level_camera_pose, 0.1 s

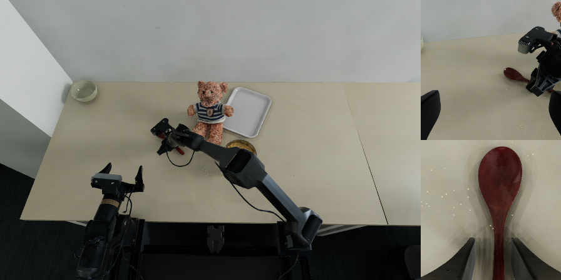R -193 902 467, -34 88 32, 68 0 73, 32. L -305 739 283, 4 31 95, 99 10 -7, 100. Camera 920, -1 88 47, 100 2 0
R452725367466588532568500573032 L424685321504531595599510493100

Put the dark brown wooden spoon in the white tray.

R453726368466588532569500573032
